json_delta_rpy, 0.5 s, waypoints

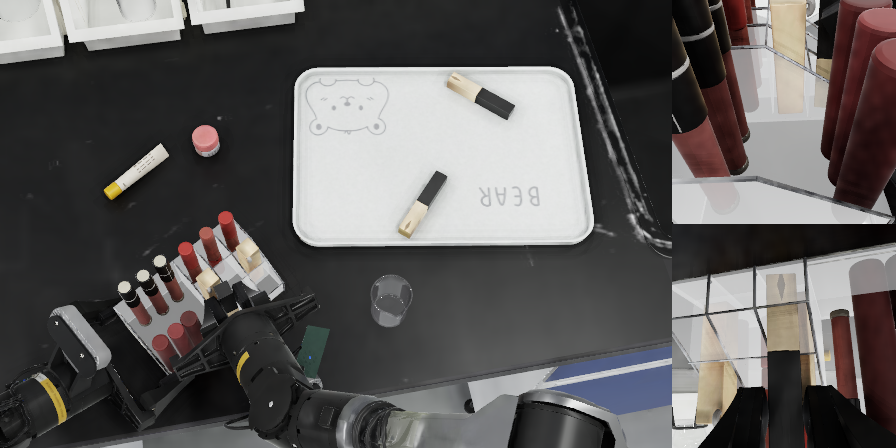R 324 72 79, 77 26 -58, -34 94 -3, 16. L 312 167 27, 47 -78 -41, -85 -52 1, 93. Camera 0 8 968, 41 -7 -91, -17 -99 0

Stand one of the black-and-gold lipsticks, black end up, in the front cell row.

{"right": {"position": {"x": 0.5, "y": -0.8, "z": 0.4}, "rotation": {"roll": -0.1, "pitch": -0.1, "yaw": -0.1}, "grip": 0.32}, "left": {"position": {"x": 0.1, "y": -0.2, "z": 0.2}, "grip": 0.87}}
